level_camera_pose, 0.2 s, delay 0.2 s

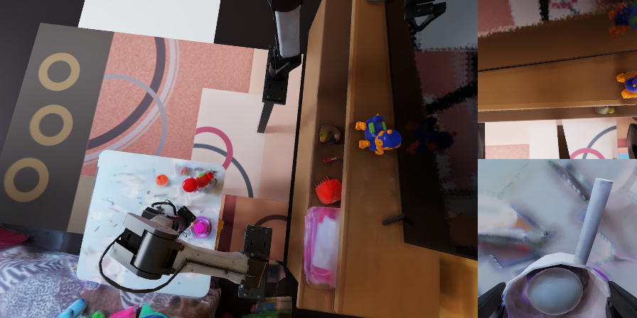R -219 1017 -81, 1 100 -1, 68 0 74, 68. L 408 499 433, 45 89 -9, -14 -3 -99, 98. Camera 1091, 0 99 17, 100 0 0
R445754230501600499568500574068 L602625358545589491486497401098

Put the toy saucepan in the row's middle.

R432759236504600498587498549062
